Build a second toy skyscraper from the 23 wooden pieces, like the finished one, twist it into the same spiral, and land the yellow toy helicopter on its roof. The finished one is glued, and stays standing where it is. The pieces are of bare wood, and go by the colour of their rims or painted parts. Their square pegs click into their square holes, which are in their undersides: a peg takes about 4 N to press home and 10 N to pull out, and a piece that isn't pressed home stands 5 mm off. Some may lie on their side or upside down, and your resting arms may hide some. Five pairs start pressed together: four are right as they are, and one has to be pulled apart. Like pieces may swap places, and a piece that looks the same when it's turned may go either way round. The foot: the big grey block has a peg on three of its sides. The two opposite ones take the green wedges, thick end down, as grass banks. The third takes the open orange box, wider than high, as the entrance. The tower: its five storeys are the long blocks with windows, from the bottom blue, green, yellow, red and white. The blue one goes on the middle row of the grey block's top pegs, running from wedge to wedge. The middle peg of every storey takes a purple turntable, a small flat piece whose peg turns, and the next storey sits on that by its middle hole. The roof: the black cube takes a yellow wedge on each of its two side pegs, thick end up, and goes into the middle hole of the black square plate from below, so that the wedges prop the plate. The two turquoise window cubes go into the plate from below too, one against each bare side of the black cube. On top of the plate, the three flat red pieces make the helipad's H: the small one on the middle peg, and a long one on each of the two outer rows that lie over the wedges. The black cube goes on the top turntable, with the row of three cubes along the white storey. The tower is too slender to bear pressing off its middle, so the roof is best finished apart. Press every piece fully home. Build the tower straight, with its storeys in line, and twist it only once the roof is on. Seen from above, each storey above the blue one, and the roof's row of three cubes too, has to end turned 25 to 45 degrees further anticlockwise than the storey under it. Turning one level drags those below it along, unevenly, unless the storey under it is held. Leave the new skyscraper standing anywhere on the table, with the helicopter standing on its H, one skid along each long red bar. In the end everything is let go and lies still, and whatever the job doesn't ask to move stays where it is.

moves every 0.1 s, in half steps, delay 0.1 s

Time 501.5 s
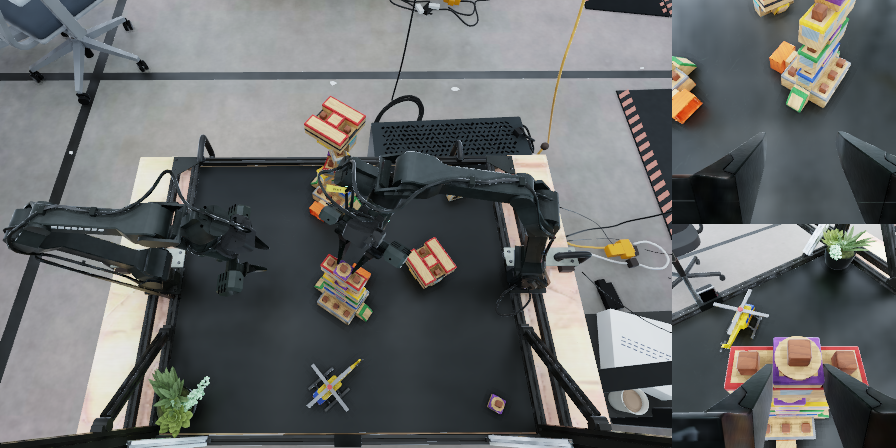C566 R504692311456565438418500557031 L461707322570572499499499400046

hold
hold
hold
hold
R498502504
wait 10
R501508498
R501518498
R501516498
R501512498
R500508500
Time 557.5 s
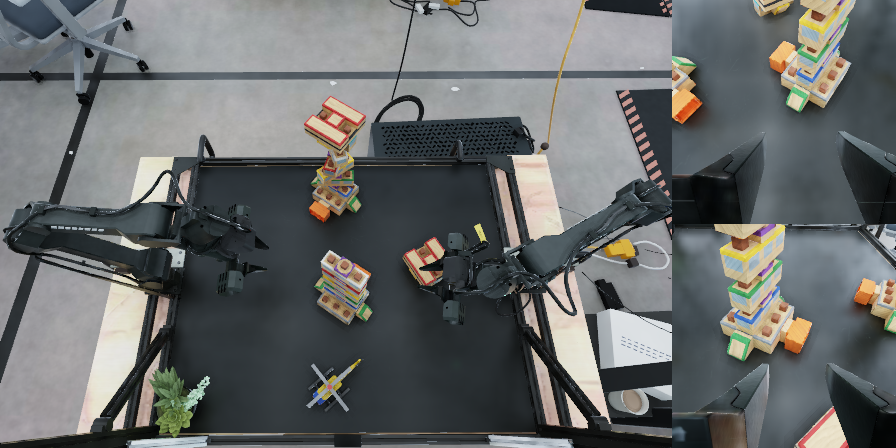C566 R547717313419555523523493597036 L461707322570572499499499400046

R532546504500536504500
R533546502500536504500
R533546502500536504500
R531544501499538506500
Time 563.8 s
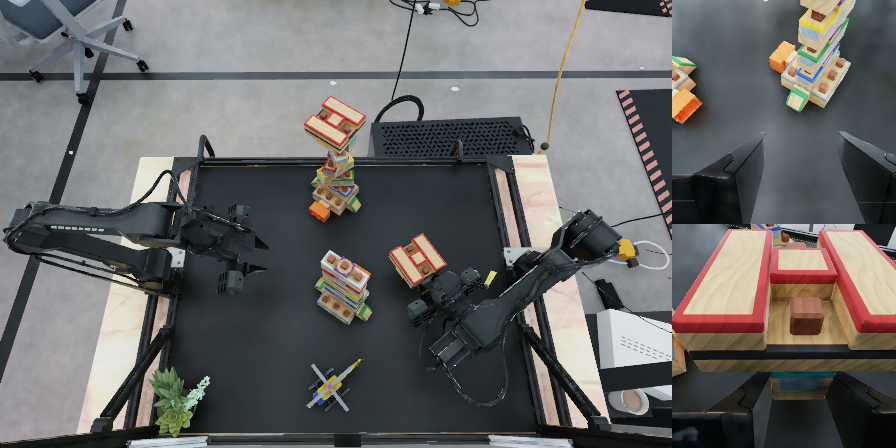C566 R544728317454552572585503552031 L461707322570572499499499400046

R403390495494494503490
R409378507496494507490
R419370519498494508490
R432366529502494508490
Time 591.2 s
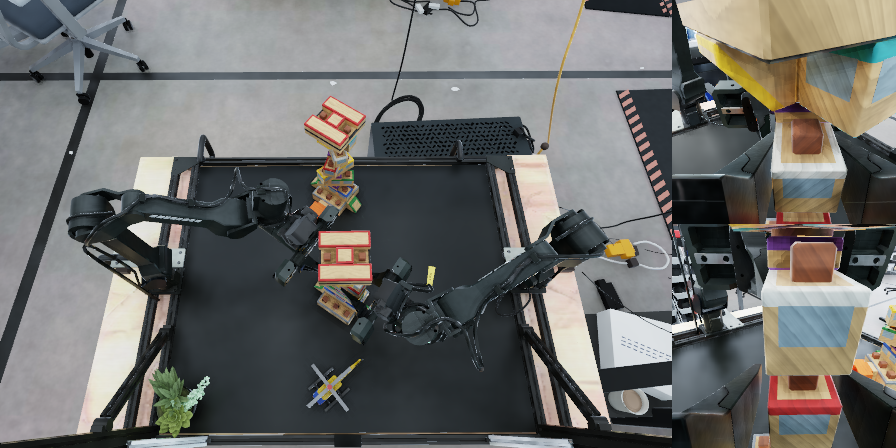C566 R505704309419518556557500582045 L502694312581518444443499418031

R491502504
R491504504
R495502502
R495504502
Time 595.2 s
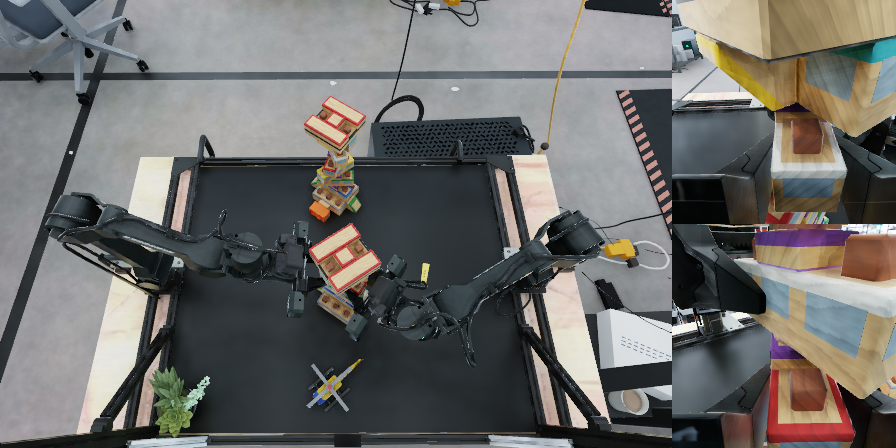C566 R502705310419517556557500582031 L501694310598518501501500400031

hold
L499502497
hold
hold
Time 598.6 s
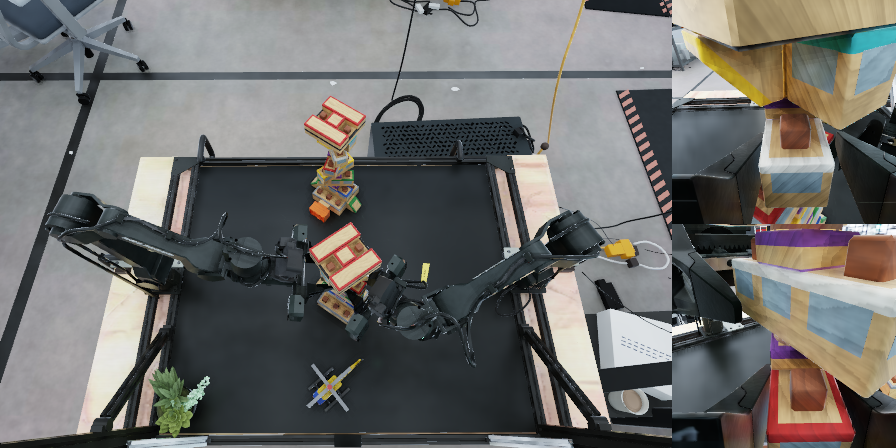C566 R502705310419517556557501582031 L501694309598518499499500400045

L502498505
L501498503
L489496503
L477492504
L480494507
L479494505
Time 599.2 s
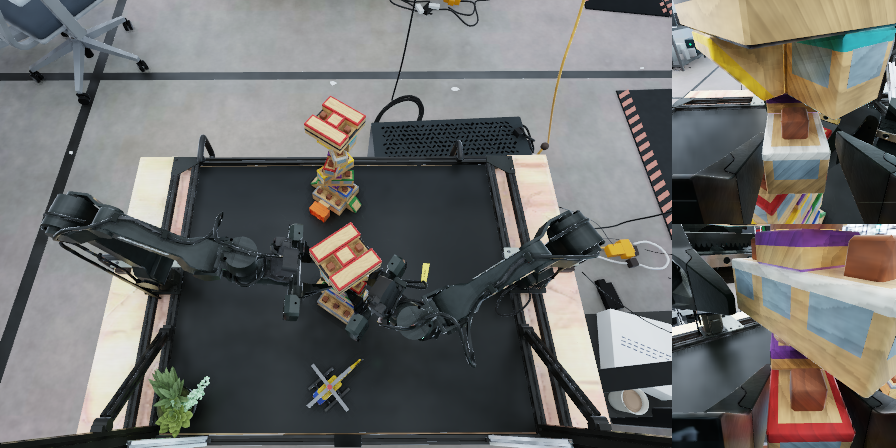C566 R502705310419517556557501582031 L498694309598518499499500400045

L475494504
L470492504
L471492507
L472490505
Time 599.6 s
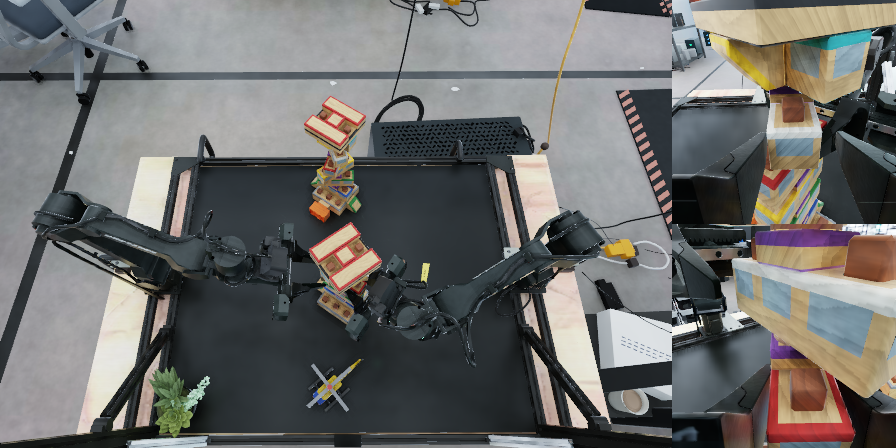C566 R502705310419517556557501582031 L493693309598518499499501400045

L475492504
L488506509500506500500
L497520514500514500500
L499526515500520500500
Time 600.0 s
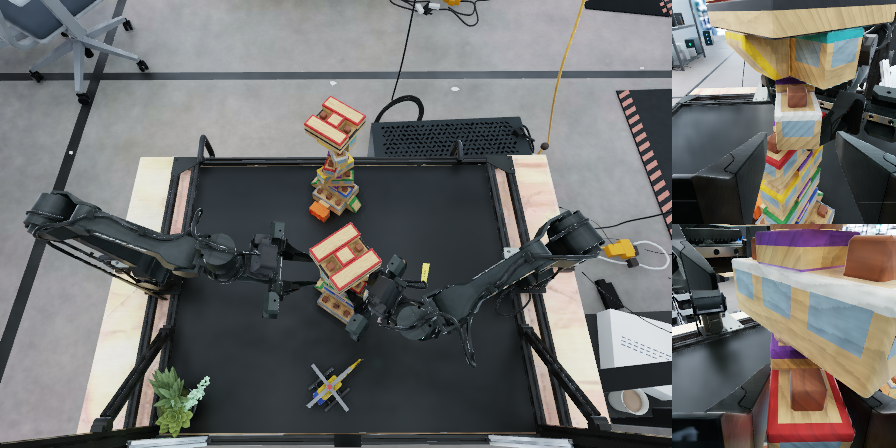C566 R502705310419517556557501582031 L489694311598519495495500400045

L500518512500516500500
L500520513500514500500
L500522513500516500500
L500524513501518498500
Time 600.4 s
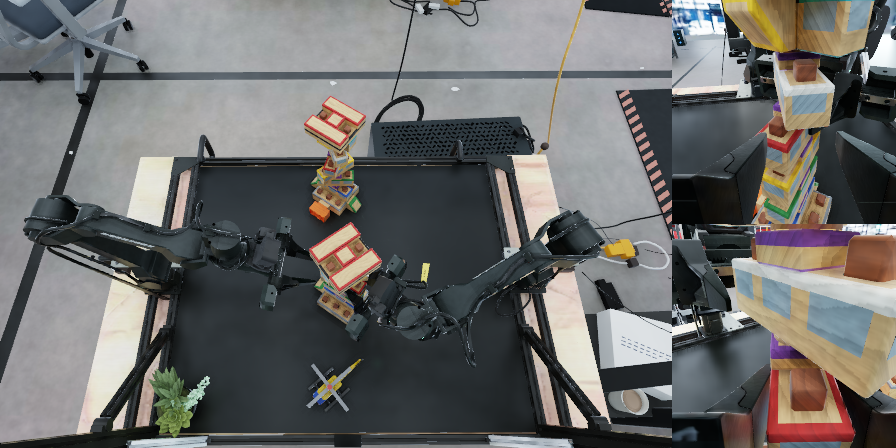C566 R502705310419517556557501582031 L489699313597519483482499402045

L500520512503516499500
L500518512501516498500
L501522514500516500500
L500522513500516500500
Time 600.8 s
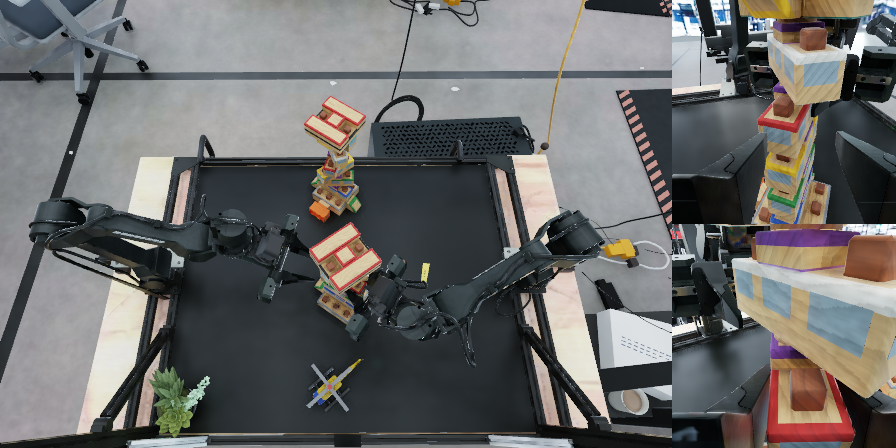C566 R502705310419517556557501582031 L489704315593519470469499405045

L500520512502516501500
L500518512503514499500
L500514512501512498500
L500516509500510500500
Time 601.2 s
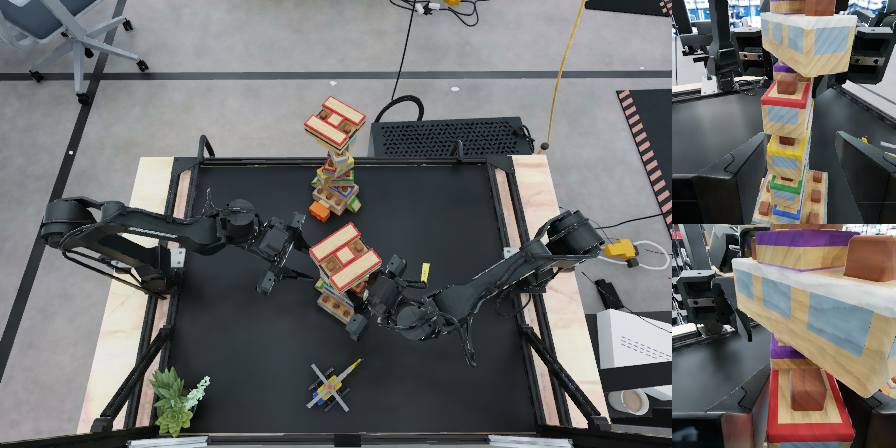C566 R502705310419517556557501582031 L489707316590519461461499408045

L501512510500510500500
L501508510501510498500
L501506510502508496500
L501506510501504498500
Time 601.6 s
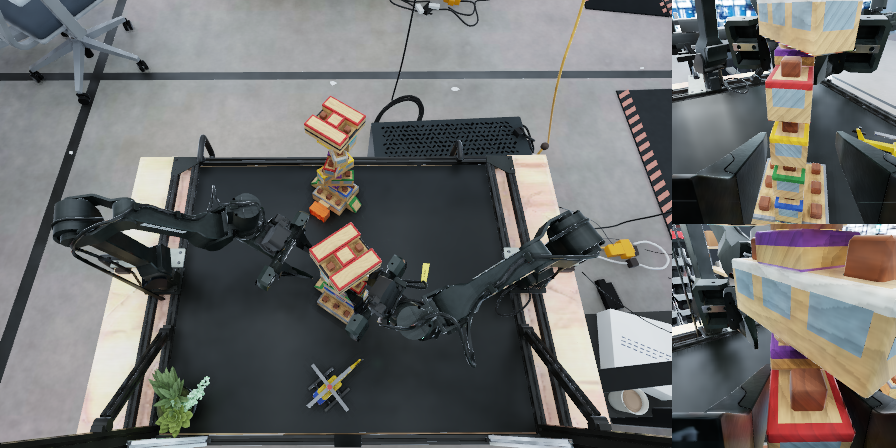C566 R502705310419517556557501582031 L489710317587519455454499411045

L501506507500504500500
L499508506500506500500
L502504508501506498500
L502506508501504498500
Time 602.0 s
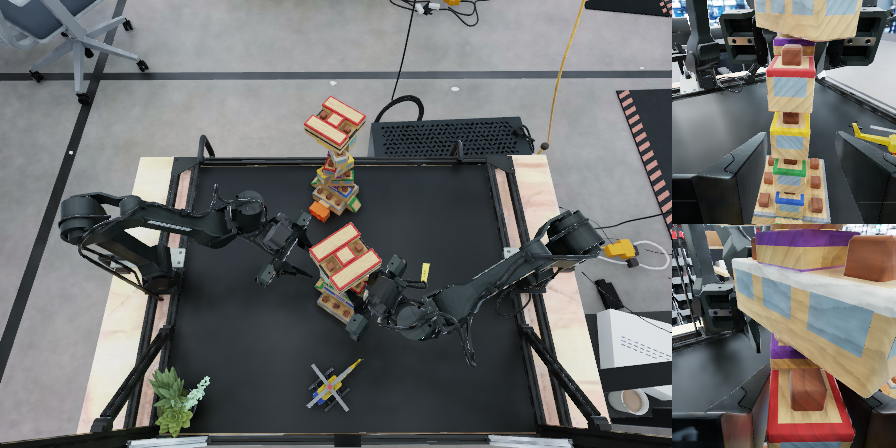C566 R502705310419517556557501582031 L489712318585519450450498413045

L501506510501504498500
L500508509500506500500
L501506507500506500500
L502504508501506498500
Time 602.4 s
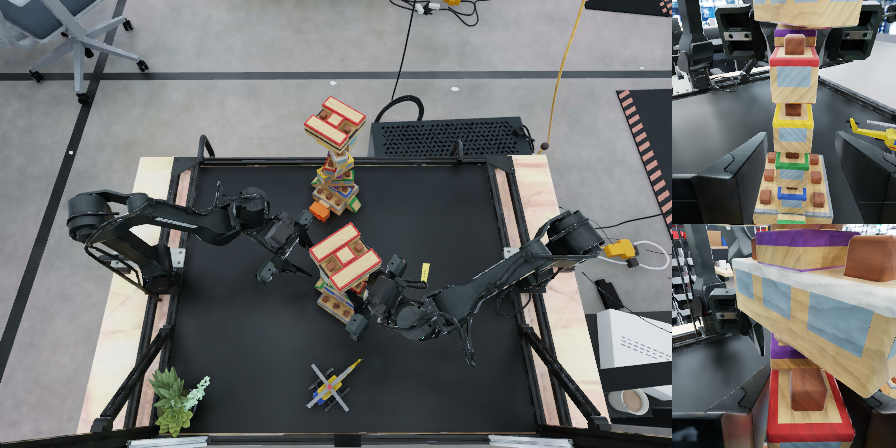C566 R502705310419517556557501582031 L489713319583518447446498416045

L502508508501504498500
L501508507500506500500
L501506507
L502500505
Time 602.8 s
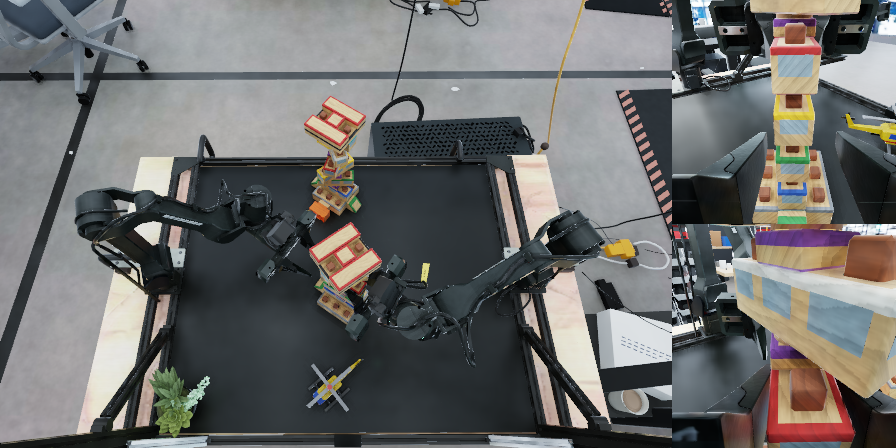C566 R502705310419517556557501582031 L488715320580518443443498418045

L502498505
L501498503
L502498505
L503498504
L502498505
L501498503
R500496500 L502498505
L500498504
L502498505
L501498503
L501500503
L502498505
L502498505
L502498505
L502500505
L503498504
hold
L500496504
hold
L502498505
L503500504
L502498505
L500498504
L503496504
hold
L502496505
L500498504
L503498504
hold
L501496503
L500498504
L502498505
L511500497
L521502491
L526502487
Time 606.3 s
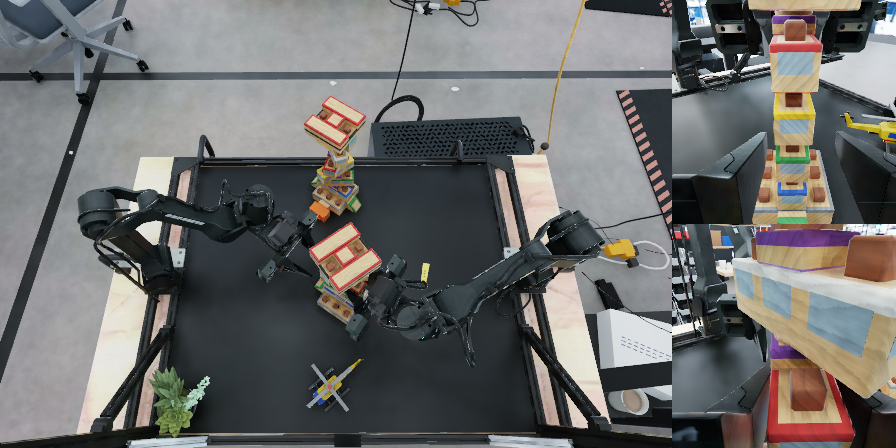C566 R502705310419517556557501582031 L490715318580518443442498418045

L526502489
L525500488501500498500
L522498489
L514498499
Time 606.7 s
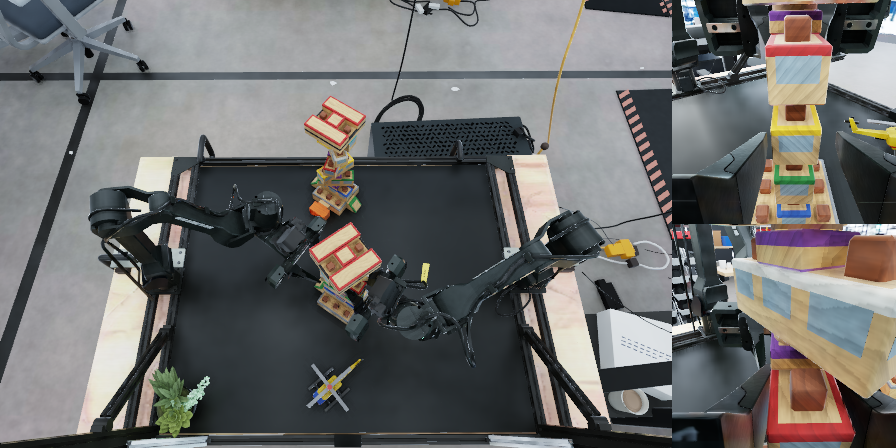C566 R502705310419517556557501582031 L495716315580518442442499419045

L513498498
L515502494
L517500493
L515500497
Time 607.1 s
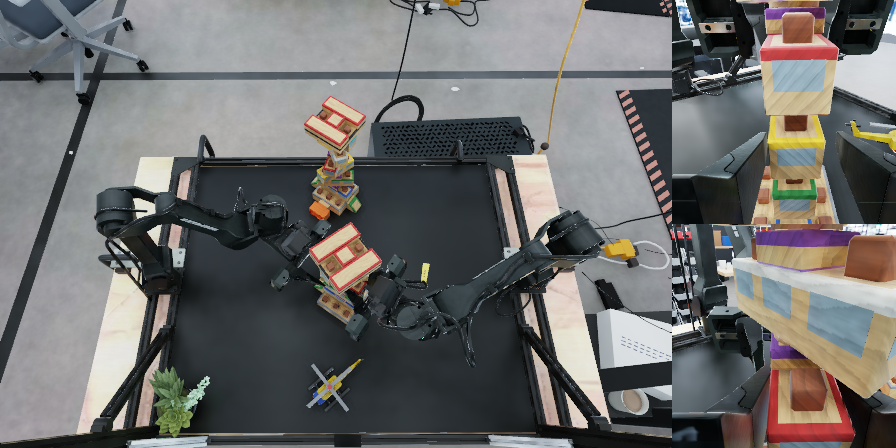C566 R502705310419517556557501582031 L497716314580518443442499419045

L514500496
L513500498
L511500497
L512496500
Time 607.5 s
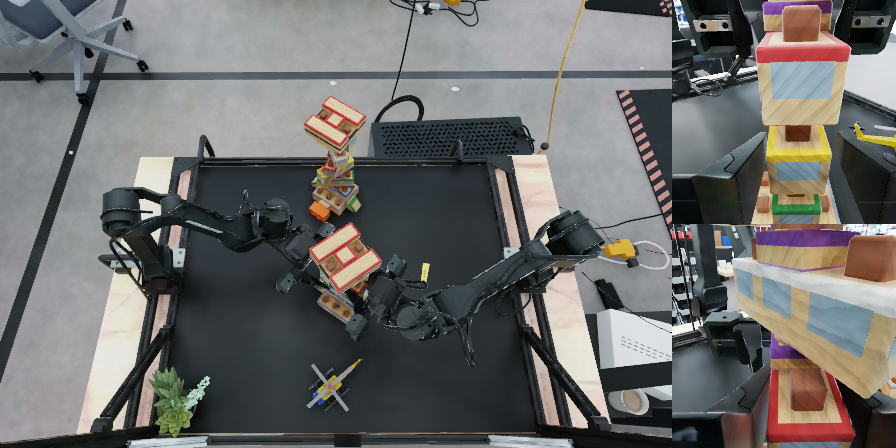C566 R502705310419517556557501582031 L499717312580519443442499419045

L512498502
L512498500
L509498500
L507500499
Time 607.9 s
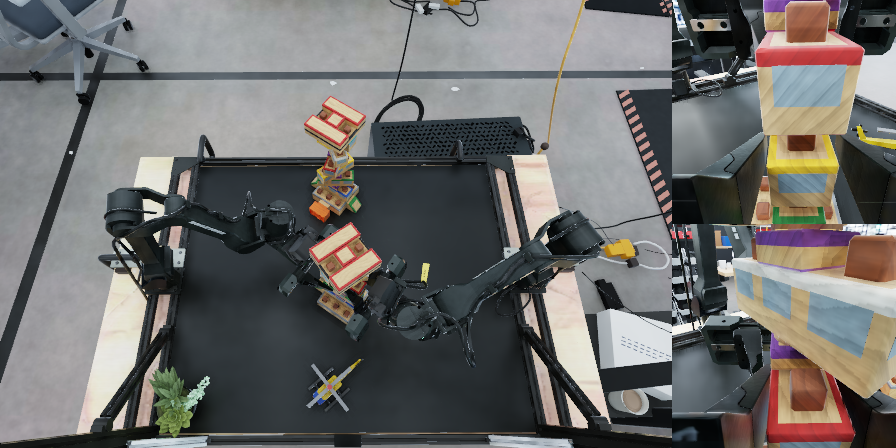C566 R502705310419517556557501582031 L501717311580519443442499419045

L507500499
L510500499
L510500499
L510498499
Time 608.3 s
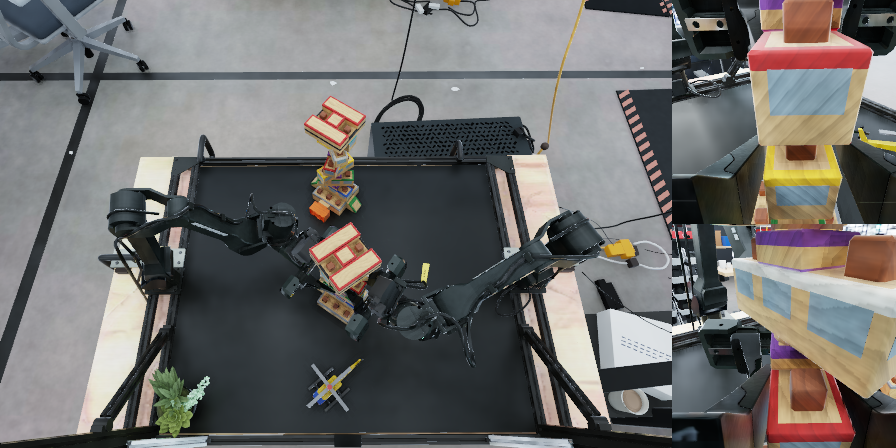C566 R502705310419517556557501582031 L502718310580519443442499419045

L509498500
L509500500
L506496501499498497460
L504498502501498498460
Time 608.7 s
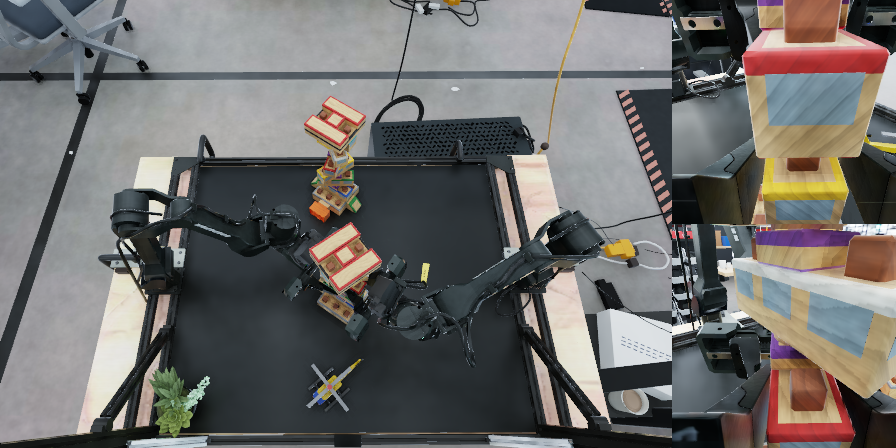C566 R502705310419517556557501582031 L504718310580519443443499418033

L502502508500496500468
L501498503500500500470
L501500503500500500470
L501496503501500498470
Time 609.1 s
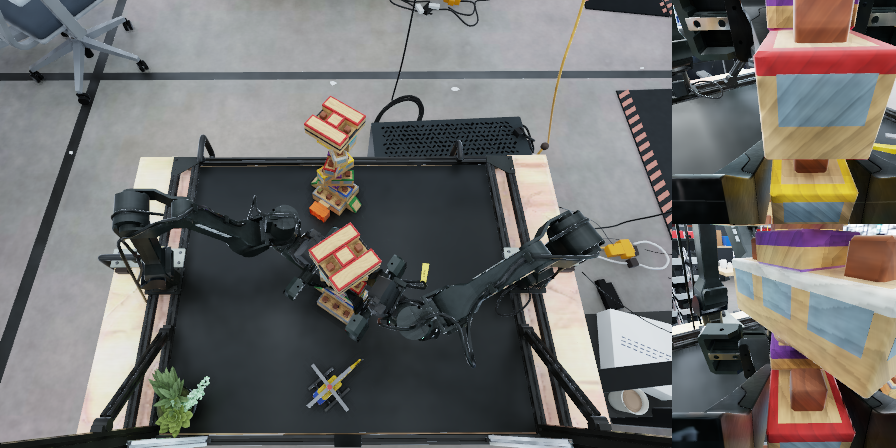C566 R502705310419517556557500582031 L504718310580518444443499418032

hold
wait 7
R500502500501494498490
R500502500500488500490
R501504498501484498490
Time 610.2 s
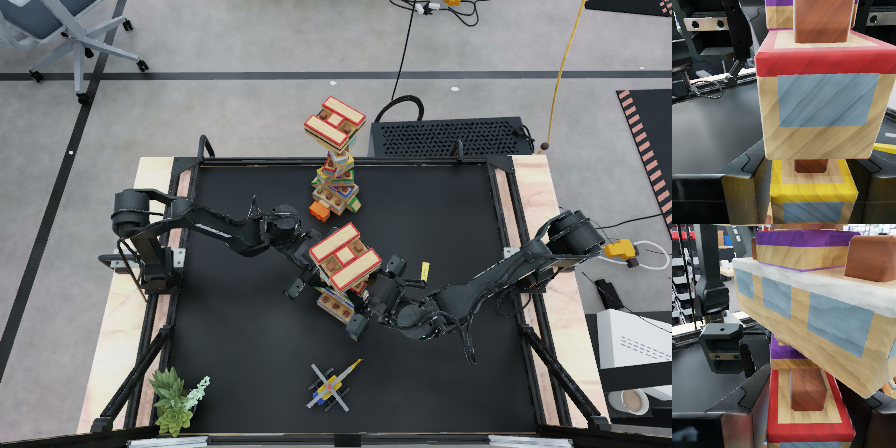C566 R502705310417518553554501584031 L504718310581519444443499418032

R500502500500480500490
R501502498500472500490
R501502498503468499490
R500502500503466499490
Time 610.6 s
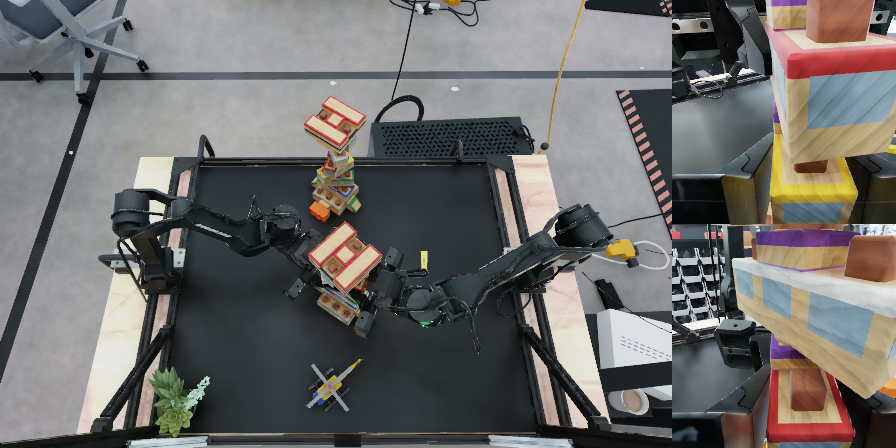C566 R502705310409518537538501593031 L504718310581519444443499418032

R500502500502466501490
R499500497502464501490
R501502498503464499490
R501500498503464499490
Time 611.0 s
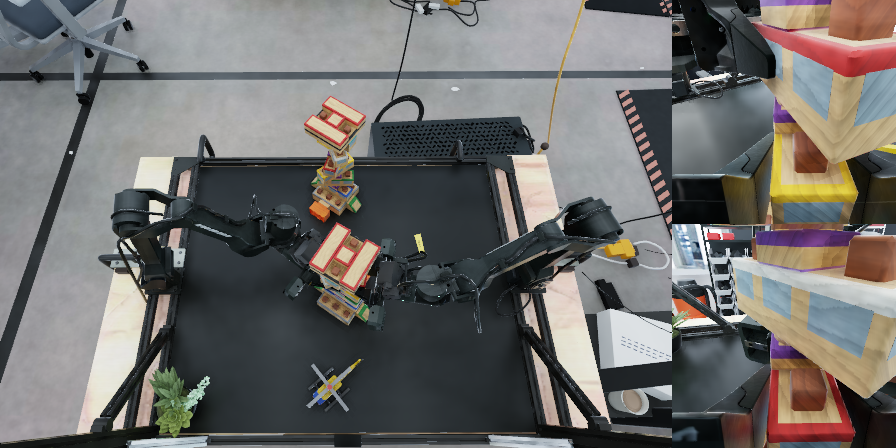C566 R502705310402517514514501599031 L504718310581518444443499418032

R500504496501464498490
R501502498500480500490
R500502500500494500490
hold
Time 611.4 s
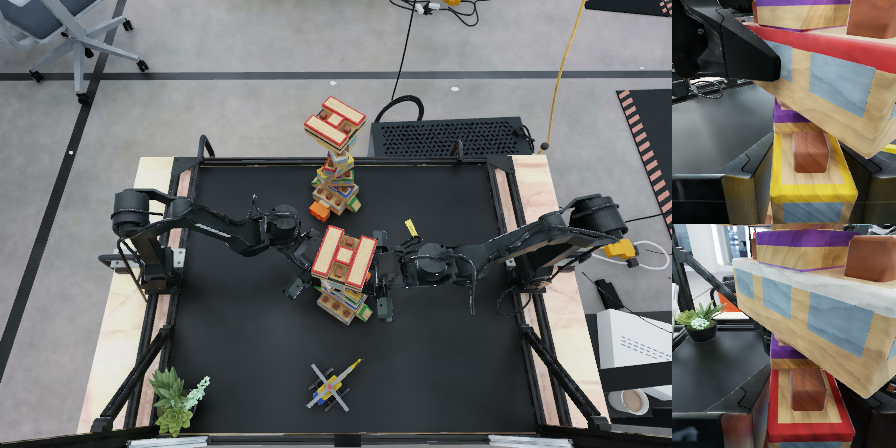C566 R502705310401517499499500600031 L504718310581518444443499418032

hold
hold
hold
hold
R500504500
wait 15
R500500500500500500515
R503500499500500500515
R500500500500500500514
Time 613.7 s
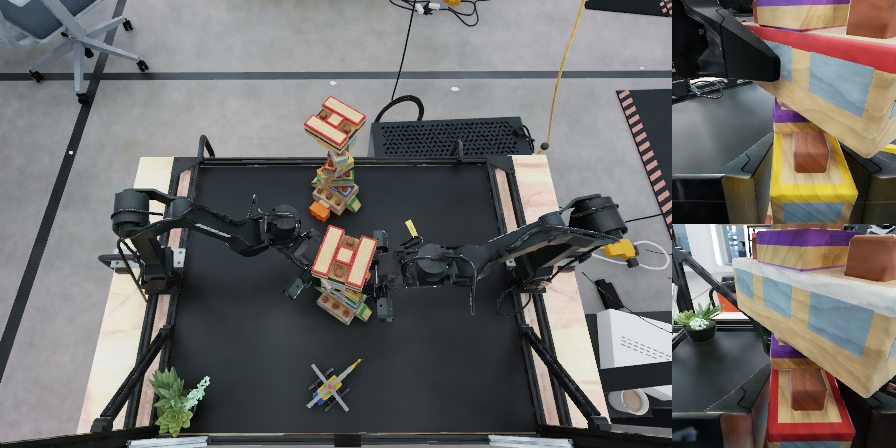C566 R503707310402519499499500600043 L504718310580519444443499418032

R497490501
R497490501
R498490499
R499490502
R512486500
R525482500
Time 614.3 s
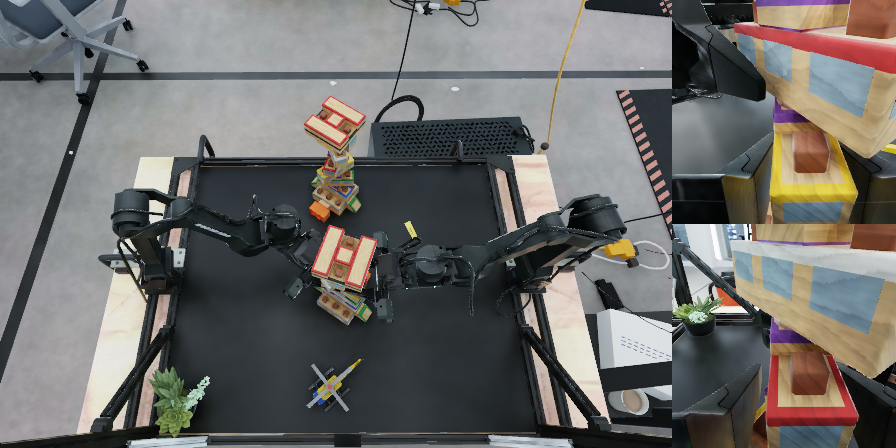C566 R503707310402519499499500600045 L504718310580519444443499418032

R547482501
R564482500
R541488500
R543482501
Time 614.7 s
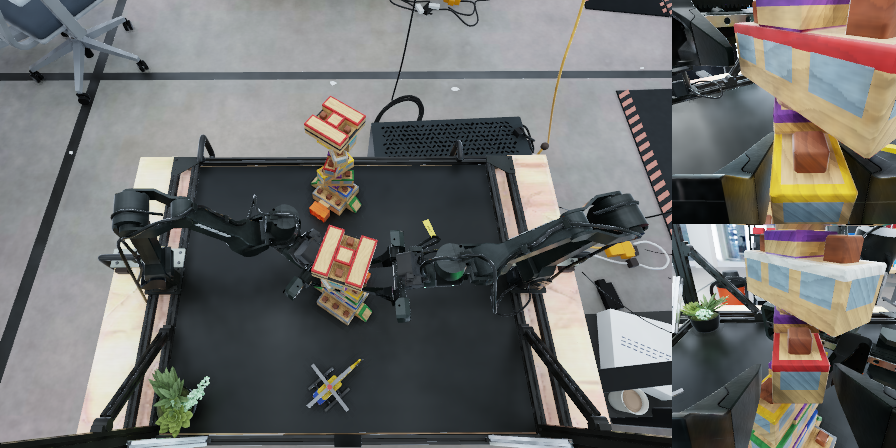C566 R514705310402519499499500600045 L504718310580519444443499418032

R558480502
R543486501
R511508492499514502500
R493526483498530504500
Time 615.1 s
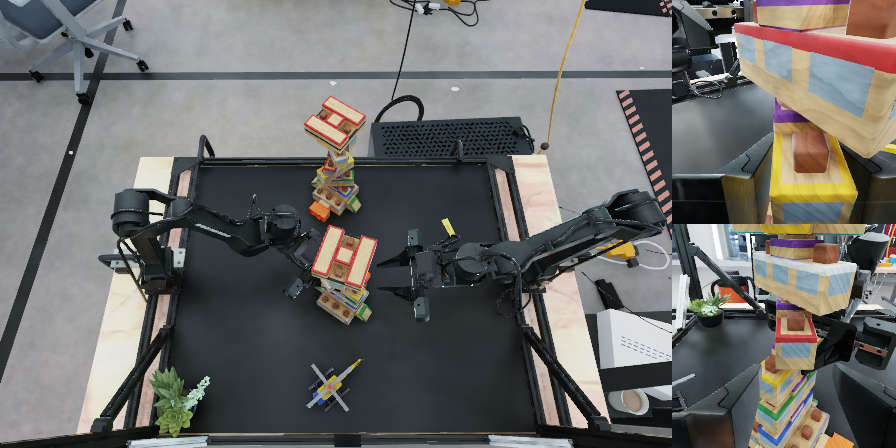C566 R520705309402520501501499600045 L504718310580519444443499418032

R493536480498536504500
R492536482498536504500
R492534482498536504500
R492534477497536505500
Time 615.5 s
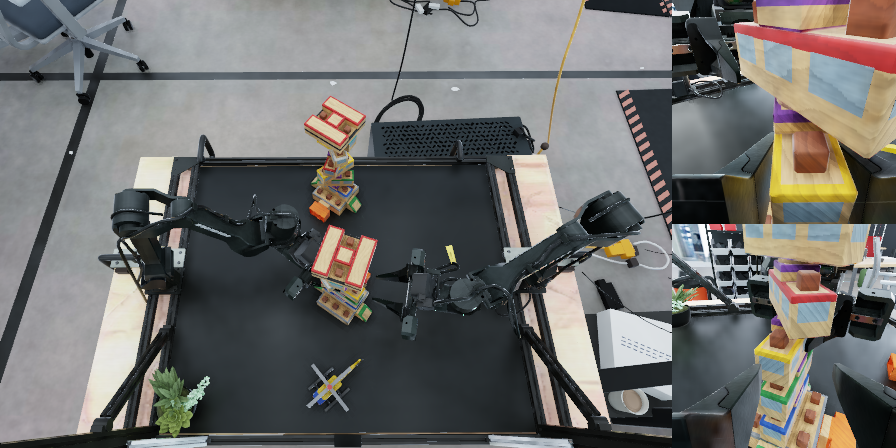C566 R519714305405519526526498597045 L504718310580519444443499418032

R495518488498522504500
R494514490498520504500
R493518487496520503500
R494522485498522504500
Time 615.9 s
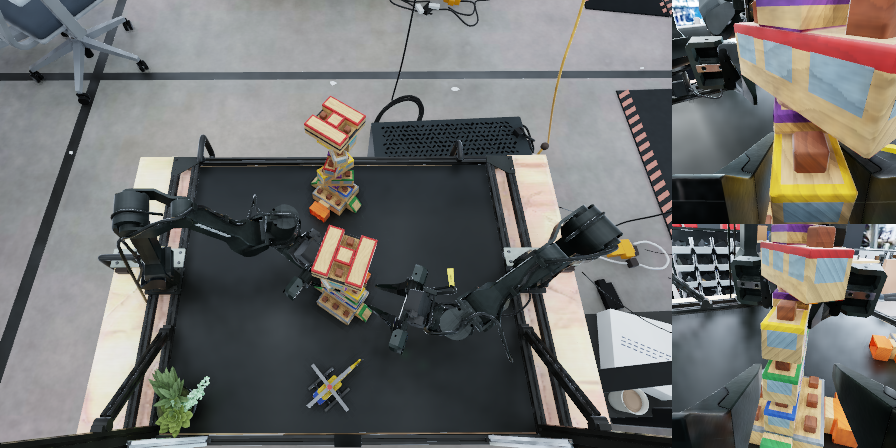C566 R519720302411518541542498591045 L504718310580519444443499418032

R495508493496514503500
R495504493498510504500
R495506493498512504500
R497508489498512504500
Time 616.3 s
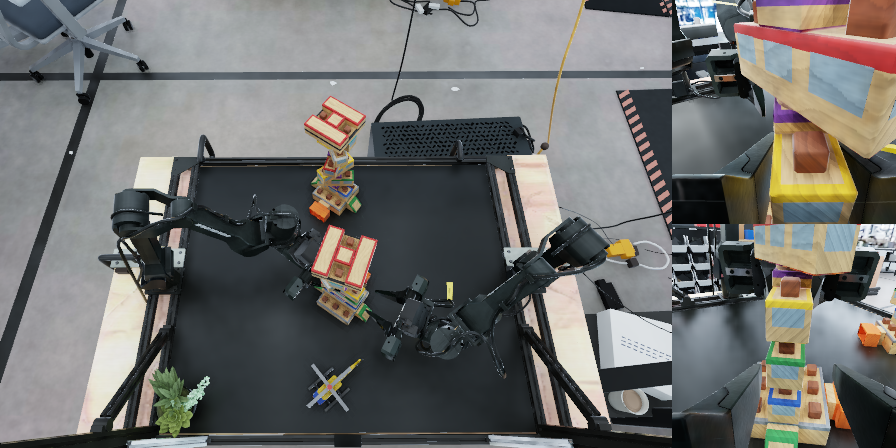C566 R518723301415518549550498587045 L504718310580519444443499418032

R496504491496508503500
R496502495496508503500
R494500494496506503500
R497504494499506502500
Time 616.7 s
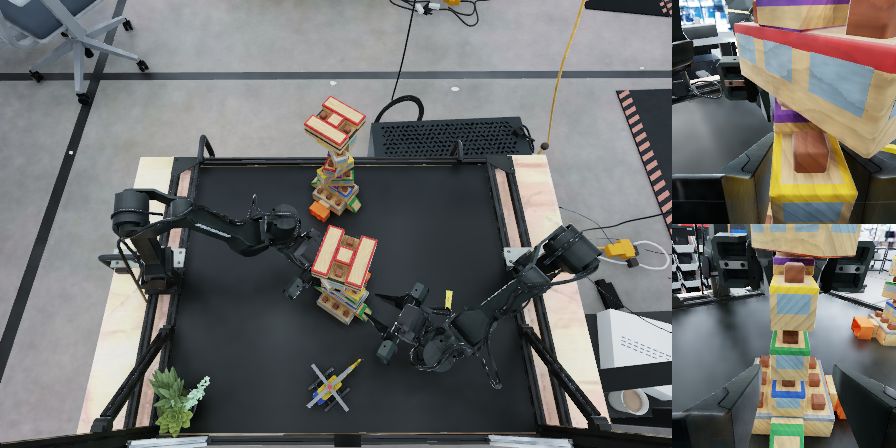C566 R518725300418519554555499584045 L504718310580519444443499418032

R497502494498506504500
R497498494498506504500
R496496498
R496494498
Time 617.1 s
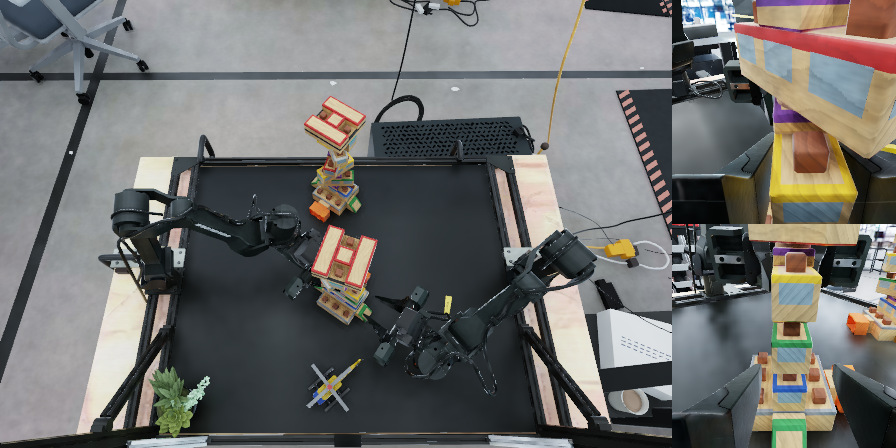C566 R518727300420518557558499582045 L504718310580519444443499418032

R496494498
R496494498
R497494496
R498494499
R496492498
R497492496
R497494496
R496494498
R496492498
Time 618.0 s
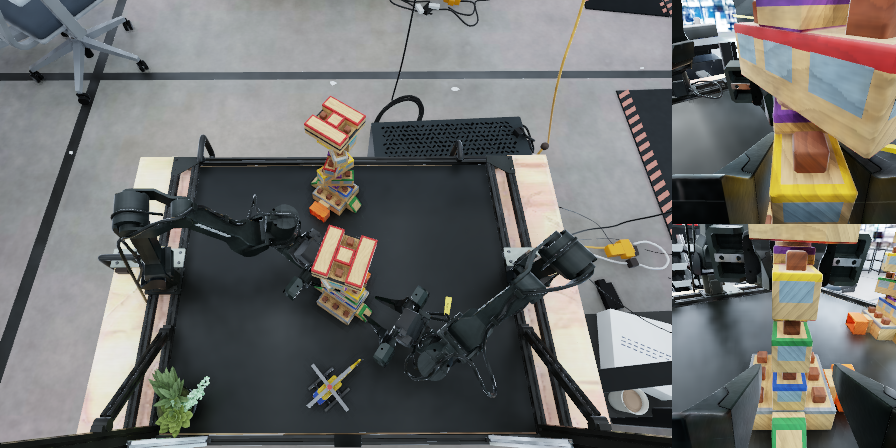C566 R518727300420518557557498582045 L504718310580519444443499418032

R497492501
R498492499
R498492499
R497492496
R496494498
R496494498
R496492498
R498494499
R496494498
R497492496
R496492498
R496492498
R497492496
R496494498
R496494498
R496492498
R498494499
R497492496
R474500515
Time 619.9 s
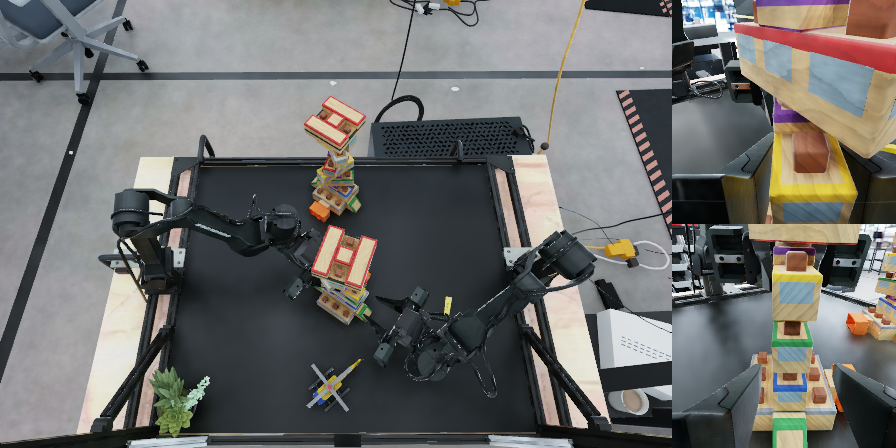C566 R518727300420518557557498582045 L504718310580519444443499418032

R452502529
R454502530
R464496519
R470498518
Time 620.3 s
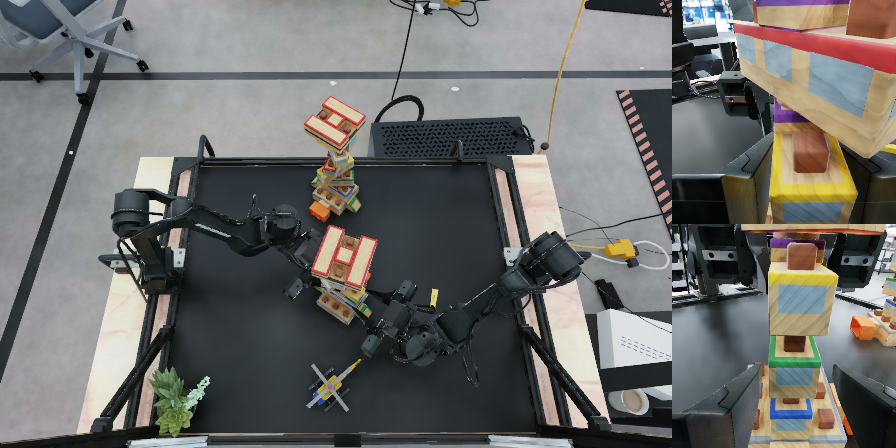C566 R510728305420518557558499582045 L504718310580519444443499418032

R471498516
R475496512
R481494510
R486494504
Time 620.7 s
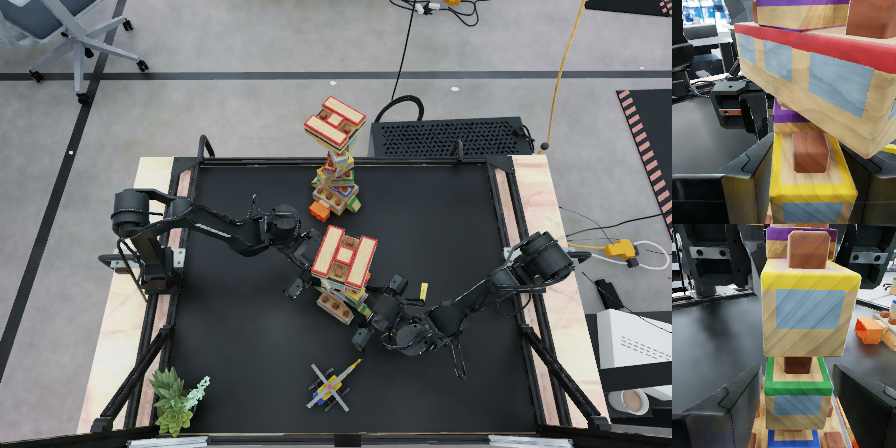C566 R506729308420519557558499582045 L504718310580519444443499418032

R487494502
R489494503
R488494505
R488494505
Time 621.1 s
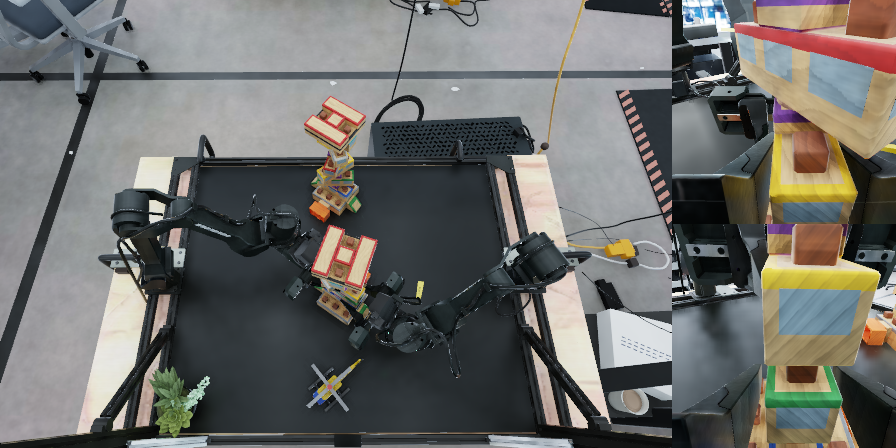C566 R504730309420519557558499582045 L504718310580519444443499418032

R489494503
R490492501
R490494501
R493494501498500504460
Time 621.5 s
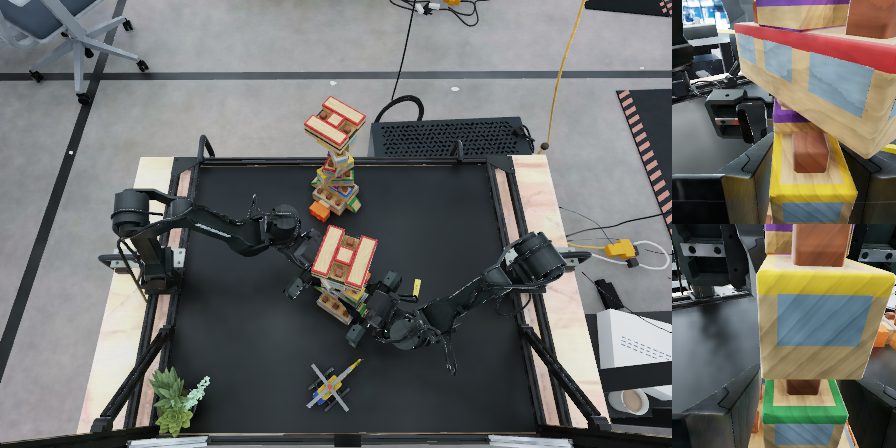C566 R503730310420519557558499582045 L504718310580519444443499418032

R496492500498500504460
R496492498498500504468
R496492498498500504470
R496492498499500502470
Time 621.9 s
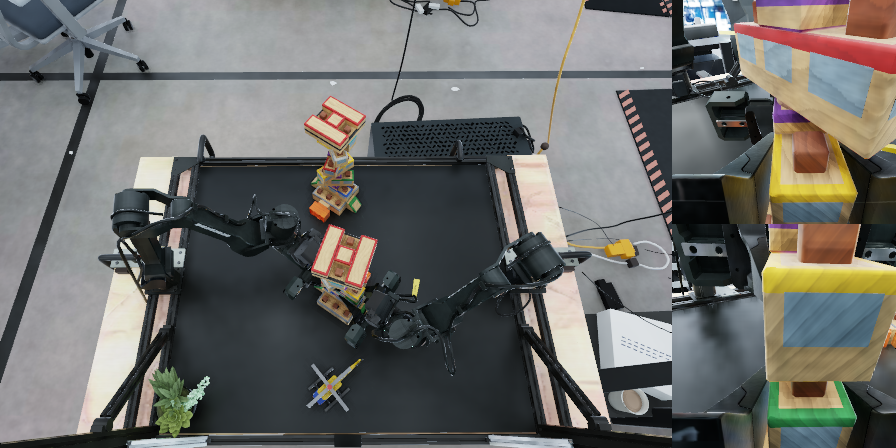C566 R503730310420519556557499582031 L504718310581518444443499418032

R496492498499500502470
R496492498
R496492498
R498492499
R498492499
R498492499
R498492499
R496492498
R496492500
R497492501
R496492498
R496492498
R497494501
R497492501
R497492501
R497492501
R497492501
R497492501
R497492501
R498494499
R498492499
R496490498
R497494501
R498492499
R498494499
R496490498
R497492501
R498494499 L502496501
R497492501
R496492498
R498494499
R496492500
R497492501 L500500500500494500490
R497492501 L502498501500488500490
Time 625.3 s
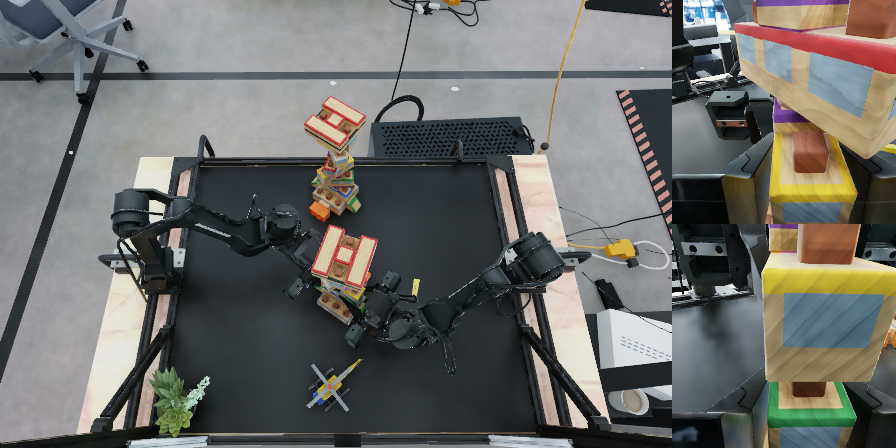C566 R503730310420519556557499582031 L504718310581518444443500418032

R498492499 L500500500500484500490
R496492498 L500500500498480499490
R496492498 L498500499498474499490
R497492501 L500498500497468501490
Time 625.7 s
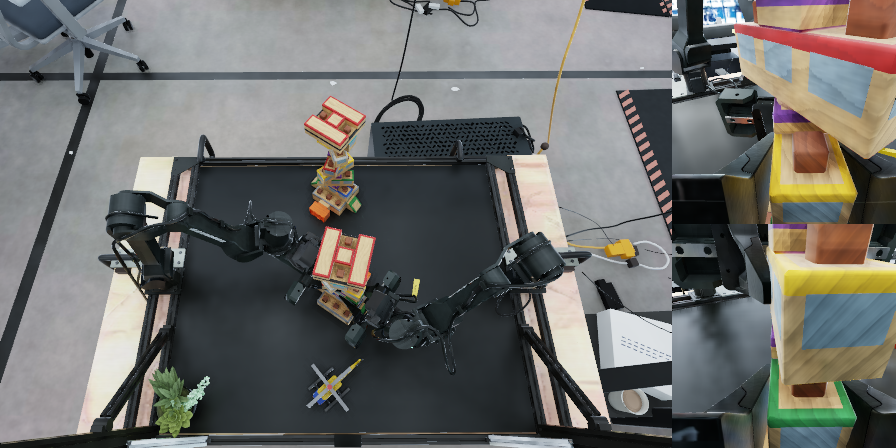C566 R503730310420519556557499582031 L504718310588518456456500410032

R496492500 L500500500499466502490
R496492500 L502498501498464499490
R498492499 L500502500498466499490
R497492501 L499500502498464499490
